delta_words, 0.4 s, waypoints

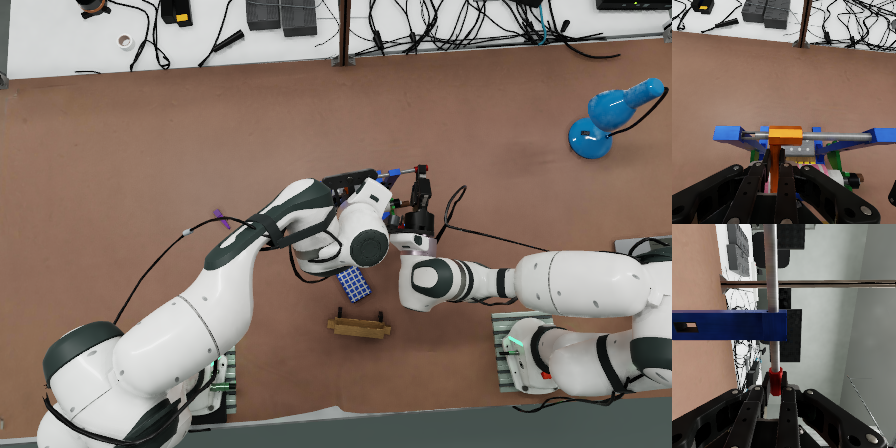R 222 919 271, 7 0 100, 1 -100 0, 16. L 31 930 213, -8 87 49, 98 -1 17, 14. Camera 1203, 0 99 14, 100 0 0

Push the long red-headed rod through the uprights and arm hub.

R left 31 near 6 tipnear 1 close 16 L left 1 tipaway 0 close 14
